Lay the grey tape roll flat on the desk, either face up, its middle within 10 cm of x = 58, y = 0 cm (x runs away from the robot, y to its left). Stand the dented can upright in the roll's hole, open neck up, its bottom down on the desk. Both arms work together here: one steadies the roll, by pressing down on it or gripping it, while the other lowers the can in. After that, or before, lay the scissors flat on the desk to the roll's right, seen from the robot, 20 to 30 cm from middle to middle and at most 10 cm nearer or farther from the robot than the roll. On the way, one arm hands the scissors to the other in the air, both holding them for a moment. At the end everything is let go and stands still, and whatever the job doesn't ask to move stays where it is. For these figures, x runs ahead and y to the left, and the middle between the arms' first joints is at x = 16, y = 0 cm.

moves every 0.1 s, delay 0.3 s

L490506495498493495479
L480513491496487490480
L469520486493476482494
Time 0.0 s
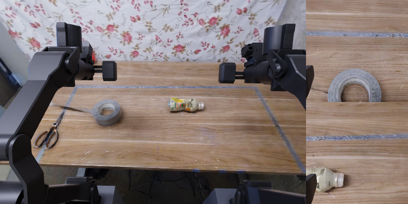C547 R574592369501565576600502497087 L447592374500565576600501500087

L465524482492470477508
L464525481491466474500
L465523483492466474500
L467521484493464474500
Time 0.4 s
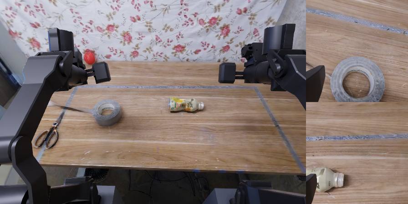C547 R574592369501565576600502497087 L439598370494571570596485523067

L469522484493463474500
L471522485493463475500
L470520486494462476500
L471518486495461477500
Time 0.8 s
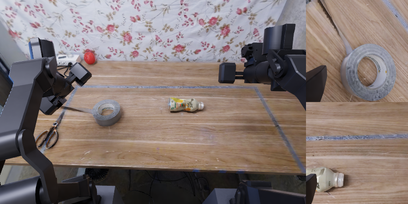C547 R574592369501565576600502497087 L425607362489581557562461568066

L471519486496461477500
L471519486496461477500
L471519486496461478500
L471520486496460479500
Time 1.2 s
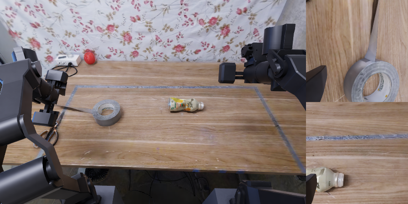C547 R574592369501565576600502497087 L413615356489589544503456590066

L471520486496460480500
L470522486496460480500
L470524487496460481500
L470529489496461482500
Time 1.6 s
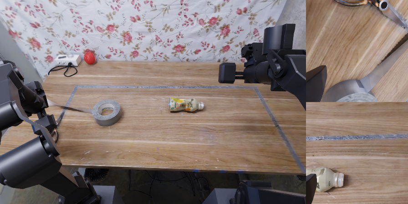C547 R574592369501565576600502497087 L400624349495595532437472573066

L470534490495462482500
L479532496497475488500
L488528501499487493500
L496516503500496498500
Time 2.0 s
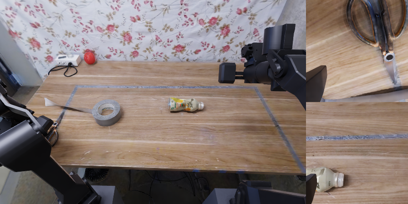C547 R574592369501565576600502497087 L390634345503597525406494535066

L498505501
hold
hold
hold
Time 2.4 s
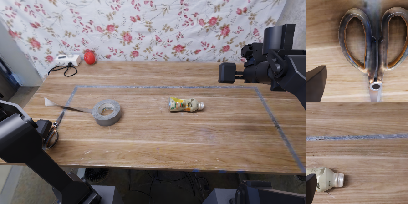C547 R574592369501565576600502497087 L386644344507597524402503517066

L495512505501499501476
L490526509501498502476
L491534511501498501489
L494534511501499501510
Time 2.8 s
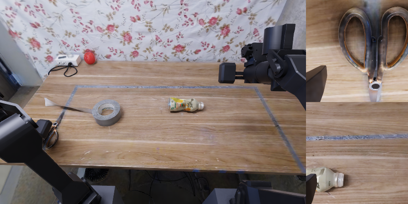C547 R574592369501565576600502497087 L385645345506597524401502517053

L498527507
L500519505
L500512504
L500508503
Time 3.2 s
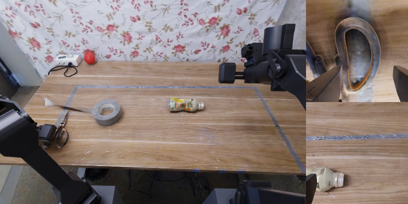C547 R574592369501565576600502497087 L383658349504597525401500515041

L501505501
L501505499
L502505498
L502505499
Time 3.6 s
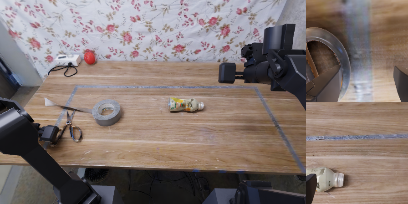C547 R574592369501565576600502497087 L382659350503596527401499515042

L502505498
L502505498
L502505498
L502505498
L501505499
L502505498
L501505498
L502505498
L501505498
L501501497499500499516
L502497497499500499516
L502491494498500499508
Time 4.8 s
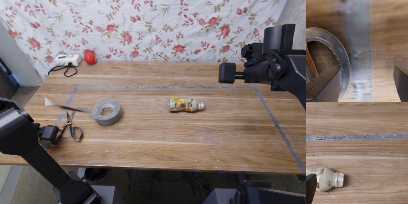C547 R574592369501565576600502497087 L382659350503596527401499515042

L501483494
L507470494500494500500
L515464493500488499500
L535472498499482498500
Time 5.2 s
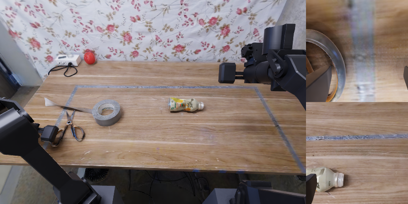C547 R574592369501565576600502497087 L383657348504597525401501515059

L550484504499479498500
L545493506499483498500
L531495504500489499500
L515498502500496500500
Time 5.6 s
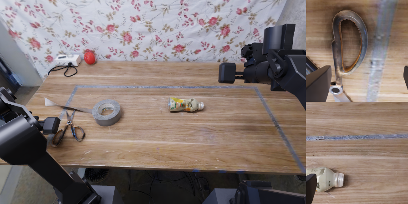C547 R574592369501565576600502497087 L392646347501597524400501498059

L505499501
hold
hold
hold
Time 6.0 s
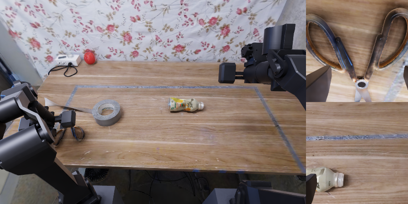C547 R574592369501565576600502497087 L403644349498597523401502483059

L503514503501499501524
L505526506502498501524
L504533507501497501511
L501532508501497501500
L500525507
